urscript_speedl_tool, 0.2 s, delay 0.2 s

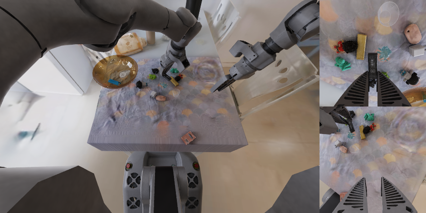R 277 492 386, -35 94 3, 86 31 40, 43. L 26 570 572, -24 94 25, -73 0 -68, 21. Base. Head 0 60. Camera 633, 0 86 51, 100 0 0

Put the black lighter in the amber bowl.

speedl(in_tool([0.000, 0.000, 0.000, 0.00, 0.00, 0.00]), a=5) # right
rq_move(161) # right
speedl(in_tool([-0.243, 0.176, -0.013, -0.16, -0.01, -0.50]), a=5) # left
rq_move(223) # left
set_base([0.000, 0.000, 0.00])
set_head([0.00, 0.00])
